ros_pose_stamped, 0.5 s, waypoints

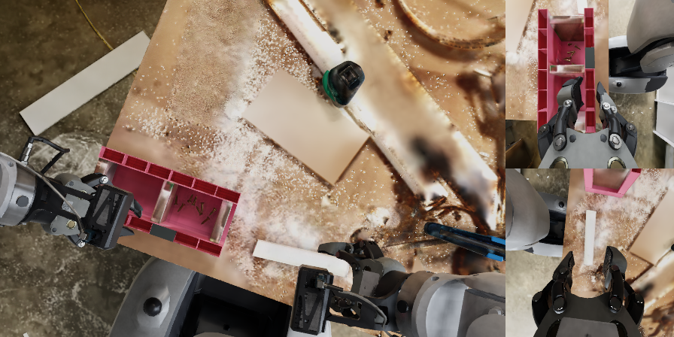R 223 -50 97, -8 50 -86, 99 16 0, 54. L 197 236 66, 0 -71 -71, -100 0 0, 23. Camera 288 98 713, 5 -1 -100, 32 -95 3
right_pose: {position: {x: 0.2229, y: -0.0501, z: 0.0969}, orientation: {x: -0.624, y: -0.737, z: -0.170, w: 0.198}}
right_gripper: {position: 0.0541}
left_pose: {position: {x: 0.1973, y: 0.2359, z: 0.0663}, orientation: {x: 0.654, y: -0.652, z: 0.271, w: 0.270}}
left_gripper: {position: 0.0227}

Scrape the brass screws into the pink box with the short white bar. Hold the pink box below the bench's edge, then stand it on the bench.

right_pose: {position: {x: 0.2223, y: -0.0500, z: 0.0978}, orientation: {x: -0.623, y: -0.737, z: -0.170, w: 0.198}}
right_gripper: {position: 0.0547}
left_pose: {position: {x: 0.1962, y: 0.2353, z: 0.0674}, orientation: {x: 0.653, y: -0.653, z: 0.269, w: 0.274}}
left_gripper: {position: 0.0478}
